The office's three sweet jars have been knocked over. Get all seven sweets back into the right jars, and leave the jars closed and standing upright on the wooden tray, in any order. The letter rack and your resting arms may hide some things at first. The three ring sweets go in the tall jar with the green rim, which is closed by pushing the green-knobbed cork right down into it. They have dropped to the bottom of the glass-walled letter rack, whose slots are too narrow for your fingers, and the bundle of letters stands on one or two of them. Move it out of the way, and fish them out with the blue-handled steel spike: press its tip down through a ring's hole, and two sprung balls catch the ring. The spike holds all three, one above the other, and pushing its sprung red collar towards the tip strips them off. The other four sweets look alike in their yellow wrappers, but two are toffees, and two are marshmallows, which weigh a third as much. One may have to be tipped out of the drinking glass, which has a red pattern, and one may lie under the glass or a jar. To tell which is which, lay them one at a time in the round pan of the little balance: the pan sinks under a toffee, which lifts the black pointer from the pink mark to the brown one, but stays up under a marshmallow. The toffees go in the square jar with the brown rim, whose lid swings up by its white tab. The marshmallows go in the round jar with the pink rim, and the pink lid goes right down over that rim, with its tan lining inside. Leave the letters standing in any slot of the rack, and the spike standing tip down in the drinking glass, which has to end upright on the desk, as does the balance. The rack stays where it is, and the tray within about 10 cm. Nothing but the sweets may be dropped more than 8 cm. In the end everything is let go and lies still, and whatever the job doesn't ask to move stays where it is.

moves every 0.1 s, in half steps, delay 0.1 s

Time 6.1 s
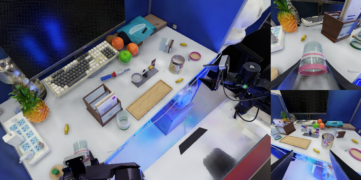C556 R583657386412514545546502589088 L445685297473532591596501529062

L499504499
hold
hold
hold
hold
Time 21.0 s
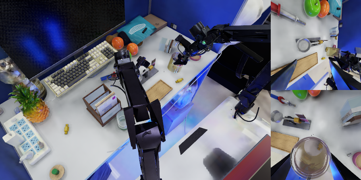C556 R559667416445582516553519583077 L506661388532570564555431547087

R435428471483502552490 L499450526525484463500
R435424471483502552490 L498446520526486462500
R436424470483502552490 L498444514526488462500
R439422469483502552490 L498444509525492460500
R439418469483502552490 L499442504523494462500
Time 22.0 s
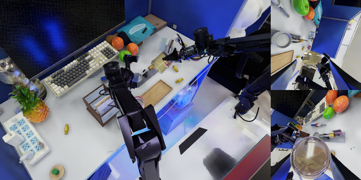C556 R538651400408540505534572560077 L504648388548527584495406533087

R452412473489502552490 L508444464518510468500
R464426484494502540490 L508454473514508478500
R471432487496502534490 L509460475512508484500
R475436489498502533490 L507466477511508485500
R477440487497500530490 L507470477511508488500
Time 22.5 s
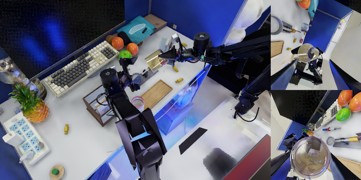C556 R530644395402518505518585549077 L505641381555510583475407528087

R481440488500500527490 L506472481509508492500
R484442491501500525490 L505472483508506494500
R488448495504500522490 L504476487508504497500
R490450496505500521490 L505478488508504497500
R490450493504500522490 L505478486508506497500
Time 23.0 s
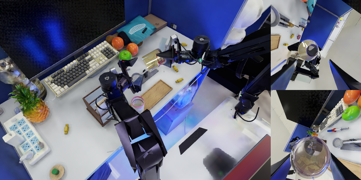C556 R527641392401509505511589544077 L506639378558504581469409527087

R487448491504500522490 L505478483510506495500
R490450493504498520490 L505478486508506497500
R493450496505498518490 L505480491507504501500
R496454499507498517490 L503484497506502503500
R496454499508498515490 L503486497506502503500
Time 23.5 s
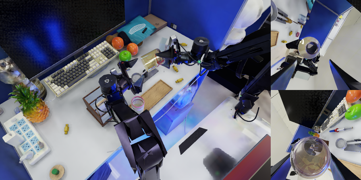C556 R525640391400506506507590542077 L507638376561501580466410527087

R496454499508498515490 L501488499506502503500
R496454499508498515490 L501488499506502503500
R499462499508500512490 L501488499
R500476497505500507490 L499490499
R500488497 L499494499
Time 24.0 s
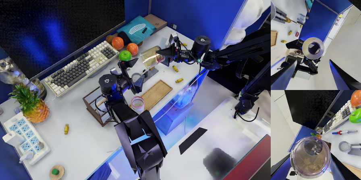C556 R525636391400500506503590544077 L507637375561500579467409526087

R500492500
R500496500
hold
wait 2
L509500514
L519500527500500503500
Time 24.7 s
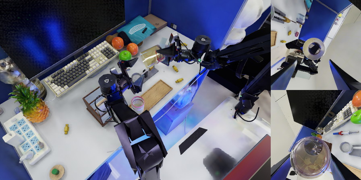C556 R525634391400499506502589545077 L507636375562499579467409525087

L526504540497500503500
L523512540495500503500
L519512536
L516512530
L514512523
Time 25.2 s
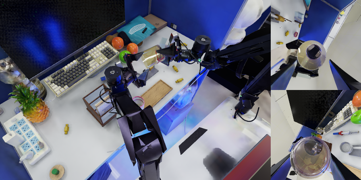C556 R525634391400499506502589545077 L513635383563501578469408525087

L511510521
L508510518
L505510512
L508510512
L508508515
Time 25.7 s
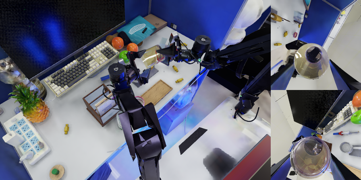C556 R525634391400499506502589545077 L515636386563501578470408525087

L509510516
L505510512
L502510507
L500510506
L499510504
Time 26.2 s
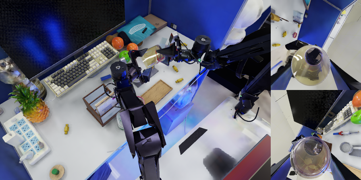C556 R525634391400499506502589545077 L517636388563501578470408526087

L499510504
L499508504499498501460
L500506503499500501460
L500504503499500501460
L501504501499500501460
L500504500500500500460
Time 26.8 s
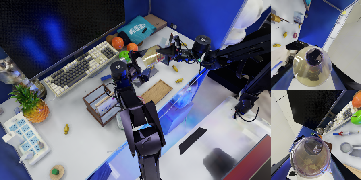C556 R525634391400499506502589545077 L516636389562502578470408526079

L500504500
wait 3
R500500500500498500514
R500500500500498500512
R500498500500500500510
L500496500
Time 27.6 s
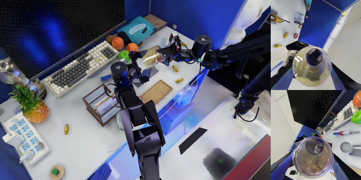C556 R525634391400499505501589545087 L516637389562502578470408526079

L501494499
L500494500
L500496500
L501496499
L500496500
hold
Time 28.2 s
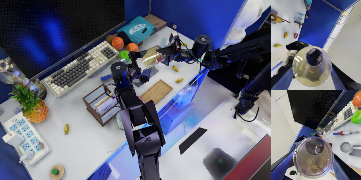C556 R525634391400499505501589545088 L516637389562502578470408526079

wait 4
R513502498
R527504497
R550508499497500500500
R567512501494500497500 L495500503
R557520511483504495500 L493498502500496503490
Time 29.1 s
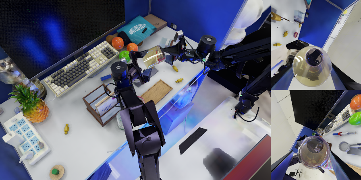C556 R531633392400497507501589546088 L517637388563502577470408527079

R541530523473510494500 L493498499
R527544535463516491500 L475492491496496513490
R521546543458520490500 L458484484496496523490
R517546544458520490500 L442478478495494530490
R515546543458520490500 L435482474492494533490
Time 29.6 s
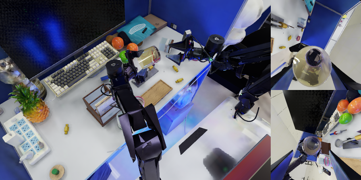C556 R540635398402500519505596528088 L510636387558510581477407529079

R510540531465514491500 L453490477492498527490
R510538531467514492500 L452490476492498527490
R512540535464516492500 L446488473490498532490
R512540532468516490500 L453484474493498526490
R513540530467516492500 L452484473493498529490
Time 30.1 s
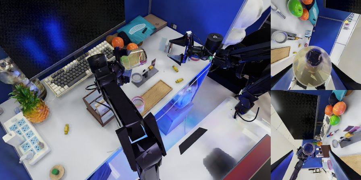C556 R542639406405509530510599504088 L494633383548529582497407535079

R515540535464516492500 L450484472492498530490
R513538530468514493500 L456486477493498526490
R513542530467514492500 L453490477491498525490
R513544533464516492500 L449488476490498526490
R512540529468516490500 L453490477491498525490
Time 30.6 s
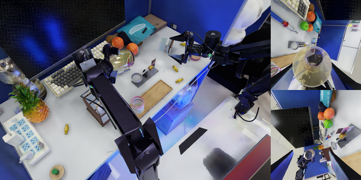C556 R545643414410517539511598482088 L481629378535545582516411542079

R513540528467516492500 L451490477491498525490
R516542533464516492500 L448488477490498526490
R514542529467514492500 L454488480491498522490
R514542529467516492500 L452488479491498525490
R516544530464518492500 L448486477490498526490
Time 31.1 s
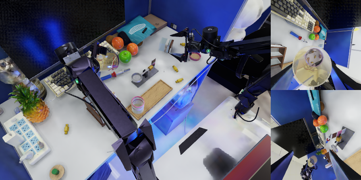C556 R547646421415528545510592462088 L466626373519557580532419550079

R516540527468516493500 L454488480493498523490
R517542526467516492500 L452488479491498525490
R516544530464516492500 L446486479490498526490
R516542525467514492500 L452488481491496525490
R517544523467516492500 L451488480491496525490
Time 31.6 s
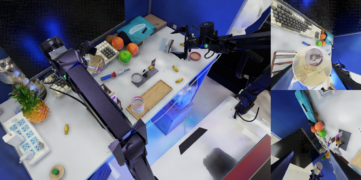C556 R550650429422540549506582443088 L452622368501565576546432558079

R519542527464518492500 L445486480492496527490
R518540524467516492500 L451488483493498523490
R520544526464516492500 L446500479489498525490
R519546530459520492500 L444510479486498528490
R517542520467514495500 L460510485490500520490
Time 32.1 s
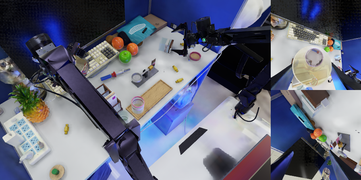C556 R552653437430552549500568427088 L439621364483569570556448565079

R516540512468512493500 L468528490488502516490
R515540516467514495500 L473548494485506514490
R518540519466516493500 L467560492482506514490
R518542516466516493500 L467564492484508512490
R516540515466514493500 L467564495484508512490
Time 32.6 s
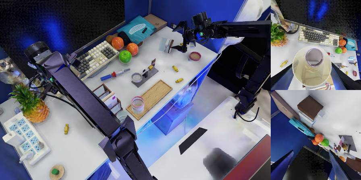C556 R554657445437562546491554416088 L430631360475576560562464570079

R516540515466514493500 L469566496484508512490
R516536506473510494500 L480546498489506509490
R514536505471510496500 L479546497488506508490
R515536511469512496500 L476554497486506509490
R518538513467514495500 L470570492482506511490
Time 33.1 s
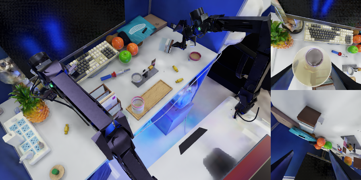C556 R556660451442570541484540410088 L424645358472581552567478571079

R516536503473512494500 L478552494486506509490
R514534502471512496500 L477546496488506511490
R516534509467514495500 L476552497488506511490
R519536512467514495500 L473564494484506509490
R517536502471510496500 L481548494486504506490
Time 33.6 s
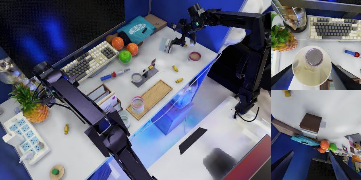C556 R558662457447577535475526407088 L419659357468585542570492571079

R513534498471510496500 L487536496492504506490
R511530499471510496500 L490530499496504504490
R515530498474510496500 L492532500
R515530495477508496500 L493528499497502503490
R512528492479506497500 L494522500
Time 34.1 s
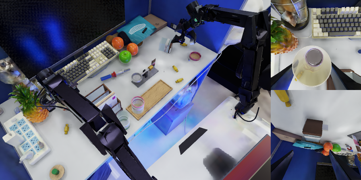C556 R560665461450582530468515406088 L416669355466586538572498569079

R511526491479506497500 L494518500497502503490
R511524488481504497500 L497512500
R509524490483504498500 L500512500
R508524491481506497500 L500512500
R509526492481506497500 L500516500
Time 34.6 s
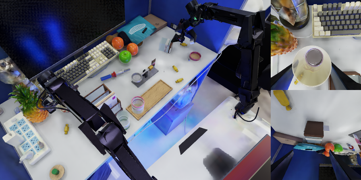C556 R560666463452584526466509407088 L415672355465586537572500569079

R512526489481506497500 L501516501
R511524488484504497500 L501510501
R508520485486502498500
R506520484487502496500
R508520483489502498500
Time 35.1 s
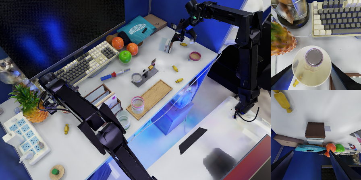C556 R561667464453585525463506407088 L415674355465586537572500569079

R508520483489502498500
R508520483489502498500
R505512488490500499500
R504510493493500499500
R501506496
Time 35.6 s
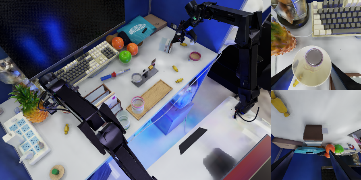C556 R562669462454586521463502407088 L415675355465586537573500569079

hold
hold
L500506500
L501510499
L501510499
L500508500
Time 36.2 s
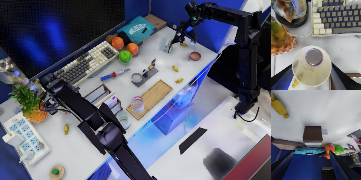C556 R562669462454586520463502407088 L415676355465586537573500569079

L500508500
L500506500
L503506497
L505506497497500497514
L505504497498500496509
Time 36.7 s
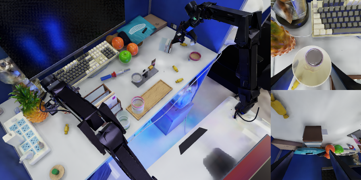C556 R562669462454586520463502407088 L415677356464585538573500569079

L505504497498500496508
L505504494
L504504496
L503504497
hold
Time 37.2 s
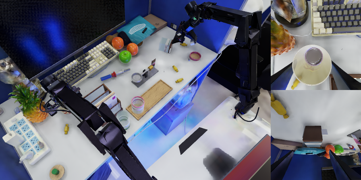C556 R562669462454586520463502407088 L415677355465586537573500569087

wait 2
R492516503
R483534507
R475546510
R477544511
R482536511
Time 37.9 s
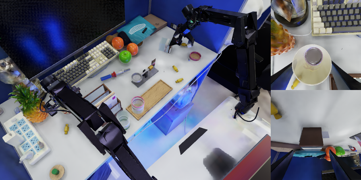C556 R558675463453586519463501407088 L416677355465586537573500569087

R486528509
R489522509
R492520509
R493516510
R496508507
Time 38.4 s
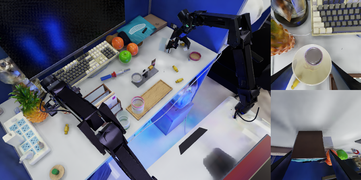C556 R555681464453586519463500407088 L416677355466586537573500569087

R496508507
R495510506
R493514507
R496510507
R497506506
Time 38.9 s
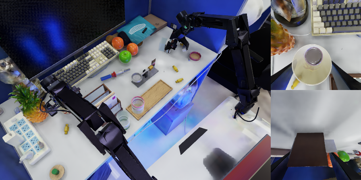C556 R554684465453586519463500407088 L416677355466586537573500569087

R500502506
R500500506503502500460
R502500504501502499460
R502500504501500499460
R503502503501500499460
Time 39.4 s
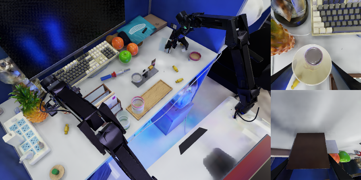C556 R554684465453586519463501407062 L416677355466586537573500569087

R501502501501500499460
R501502501501500499460
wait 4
R501488501 L503492497
R501474501 L505484494
R500456492504496498490 L511472488
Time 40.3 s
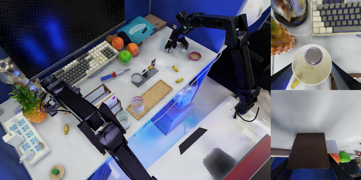C556 R554684465454587520462501407062 L416677355466587537573500569087

R496440483508490500490 L512458484
R497440470517478496490 L513452482500504503500
R495452461522470493490 L514456478499504501500
R496470453525466490490 L514464475494510500500
R496472453529464491490 L511470472493514499500
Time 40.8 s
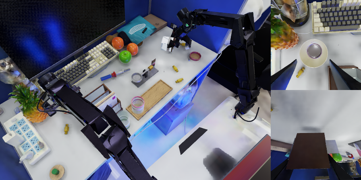C556 R555677459458588522474511404062 L419670351466587537574500567087

R495468458532464491490 L507476471493518499500
R494466459532462491490 L504478471493520499500
R494470459532462491490 L503486473493522499500
R495472458529464491490 L504490471493522499500
R495470461532464491490 L504496471494522500500
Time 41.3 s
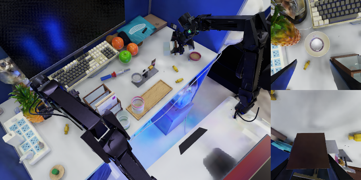C556 R557675446461588528504532405062 L420667344474590535582502557087

R495470461532464491490 L503498470497524500500
R495470461531464490490 L503502470497524500500
R495472461531464490490 L504506469496522499500
R495472458531464490490 L504506471496522499500
R495472458532464491490 L506506473497522497500
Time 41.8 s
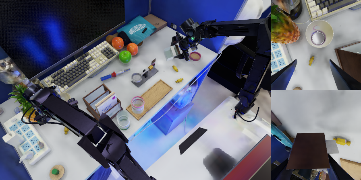C556 R558673434462586535533548419062 L420669336481592535590503543087

R495472461532464491490 L504506474499520499500
R495472461531464490490 L506508476499518499500
R495472461531464490490 L506506476499518499500
R494472459531464490490 L504502477499518499500
R494474459531464490490 L505502480499516499500
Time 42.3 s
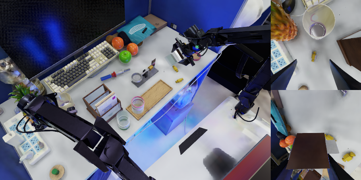C556 R559670422460582541559557443062 L420672330487593535595502530087

R492474461532464491490 L506504481500516497500
R485478465533466490490 L506504484500516497460
R480482469533468490490 L506506484500514497460
R474484472533470490490 L506508484497512497468
R473486473535472488490 L505510486498512496487
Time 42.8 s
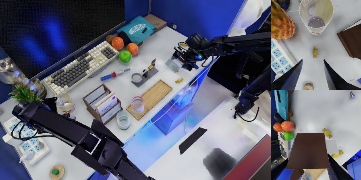C556 R558669411457578546578558475062 L420673325491593535598502520050

R469486475536472490490 L505508488500510497500
R470486476536472490490 L505504494501508499500
R470484476536472490490 L503500497501506499500
R470482476536474490490 L503498500
R469484475536474490490 L504498498501504499500
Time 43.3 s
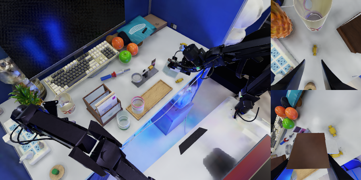C556 R553670403455571554587549508062 L420674322494594535599501515042

R469484475536474490490 L504500498
R470488473535472488490 L504500498500504497500
R470488473535472488490 L504502498
R470488473535474488490 L504502498
R470488473536474490490 L504500498501504499500
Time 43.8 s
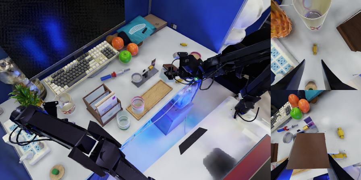C556 R547671395449563559586532539062 L420675321495594534599500513042

R470488473536474490490 L504500498
R470488473535474488490 L506500500
R470488473533474490490 L506500500
R472490475533476490490 L504500501
R479488487522486496490 L504500501
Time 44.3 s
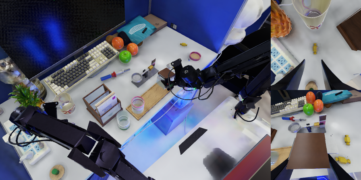C556 R542672387443555561576509564062 L420675321495594534599500512042

R486496495514492499490
R490504499511496502490
R490508496509496502490
R489500498507498504490
R489492501506500505490
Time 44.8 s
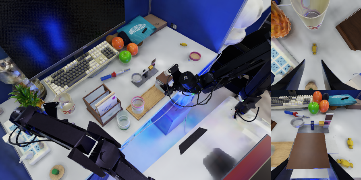C556 R540675385441553561571499570062 L420675321496594535599500512042

R492496503505502507490
R493500505503502505490
R493502505503502505490
R493498505502502507490
R493492505502502507490
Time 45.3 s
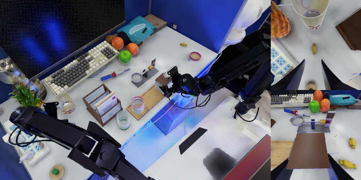C556 R540678384440552561571498571062 L421675321496594535599500512042

R492488503502502507490
R492486503502502507490
R493486505502502507490
R493486505502502507490
R493486505
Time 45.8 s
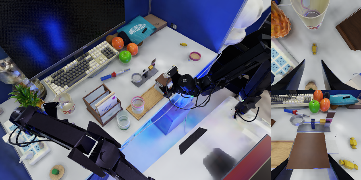C556 R540678384440552561571499571062 L421675321496594535599500512042

R496490504
R497492503
R497494503
R497496500
R497496500
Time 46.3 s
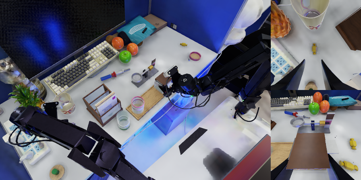C556 R539677385440550562572500570062 L421675321496594535599500512042

hold
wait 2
R500506500
R500512500
R501514499
R506518500
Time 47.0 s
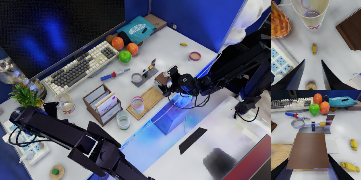C556 R538677385439549562572501570062 L421675321496594535599500512042

R506518500
R504516498
R503510500
R503506500500500497518
R503506500500500497518
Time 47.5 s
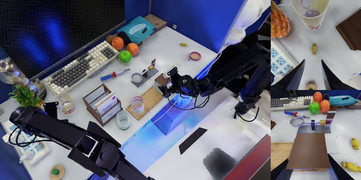C556 R539679385439549562572501570063 L421675321496594535599500512042

R503508500500500497515
R505512497
R505512497500498494500
R505512497500498494500
R503510497
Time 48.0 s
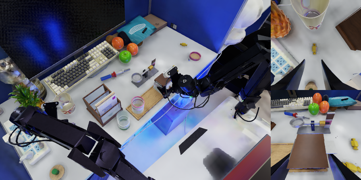C556 R539679385439548563572500569079 L421675321496594535599500512042

R503506497
hold
hold
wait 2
R508492491
R515486484
